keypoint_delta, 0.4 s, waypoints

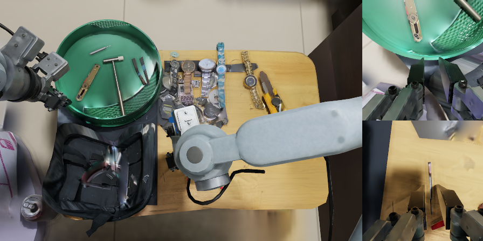R 87 900 123, -3 100 9, 96 0 27, 16. L -178 822 242, 27 96 12, 78 -14 -60, 18. Camera 914, 9 97 24, 100 -9 0

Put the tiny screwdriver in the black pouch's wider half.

R500499501504501502496501500 L521500552485505496497500497
